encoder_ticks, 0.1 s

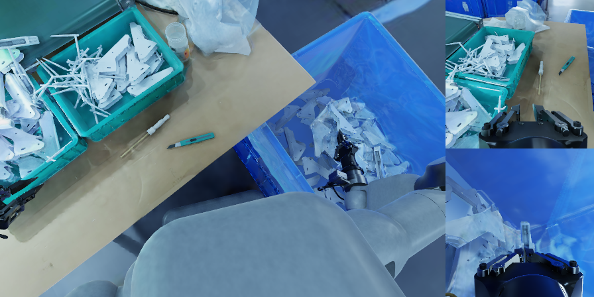R joints -26 19 -93 87 34 8 70, 326 -525 -222, 89 -23 -40, 26 -47 84, 2. L joints 27 50 34 -120 -84 -11 53, 290 361 181, 51 -57 -64, -75 -67 0, 21. Camera 109 -25 857, 23 -6 -97, -23 -97 0
1752,2259,986,3042,2430,2143,2841,2,2352,2614,2438,679,1091,1918,2648,21

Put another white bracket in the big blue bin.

1733,2282,992,3007,2440,2155,2846,0,2352,2614,2438,679,1091,1918,2648,22
